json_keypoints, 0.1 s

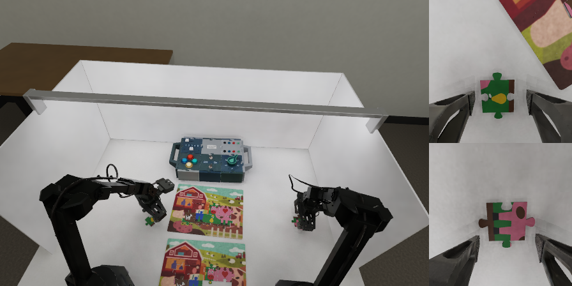R 326 -377 26, 0 0 -100, -100 3 0, 60. L 301 225 30, 0 -1 -100, -64 -77 1, 60. Camera -102 -35 935, 68 3 -74, 7 -100 2
{"right": {"points": [326.3, -377.3, 146.5, 365.8, -378.0, 26.3, 285.8, -375.8, 26.6]}, "left": {"points": [301.5, 225.9, 149.7, 275.5, 194.2, 30.0, 326.6, 255.9, 29.4]}}

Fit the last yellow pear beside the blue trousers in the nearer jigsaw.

{"right": {"points": [326.2, -377.3, 146.4, 365.8, -377.8, 26.3, 285.6, -375.7, 26.6]}, "left": {"points": [302.8, 229.0, 146.4, 277.5, 196.7, 26.6, 328.2, 259.4, 26.1]}}
